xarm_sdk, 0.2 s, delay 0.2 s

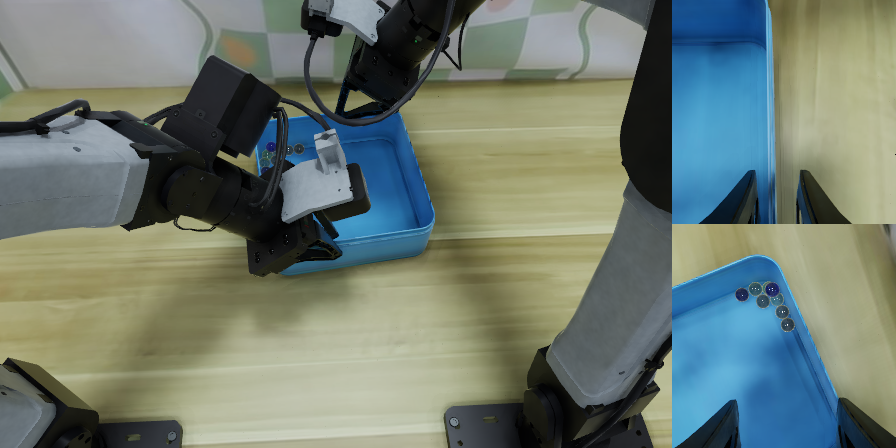R 356 -51 125, 12 49 -86, 97 -25 -1, 50. L 197 -20 68, 6 -67 -74, -99 -11 1, 21. Camera -84 1 550, 53 -5 -84, -5 -100 3
right.set_servo_cartesian([356.3, -50.7, 125.3, -179.6, -30.4, 75.1])
right.set_gripper_position(430)
left.set_servo_cartesian([197.4, -20.2, 67.5, 179.1, -42.7, -83.3])
left.set_gripper_position(182)

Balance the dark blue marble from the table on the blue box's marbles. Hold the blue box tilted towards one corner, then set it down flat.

right.set_servo_cartesian([356.3, -50.7, 125.3, -179.7, -30.5, 75.2])
right.set_gripper_position(433)
left.set_servo_cartesian([198.4, -16.2, 118.7, 190.3, -47.6, -89.9])
left.set_gripper_position(240)
